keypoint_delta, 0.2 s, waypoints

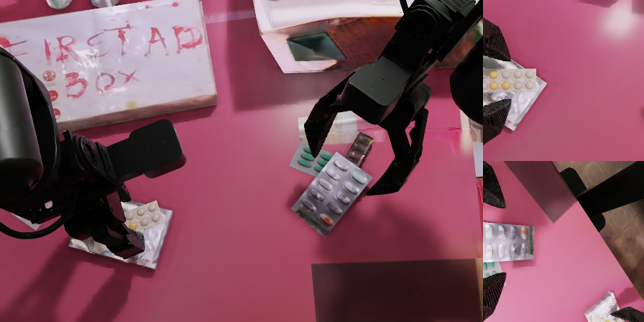R 124 794 244, -31 84 -46, -77 6 63, 80. L -149 829 199, 17 98 6, 36 -1 -93, 50. Camera 856, 0 95 32, 100 0 0

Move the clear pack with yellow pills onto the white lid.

R500500500496500503503500497 L499503501497501507503500493
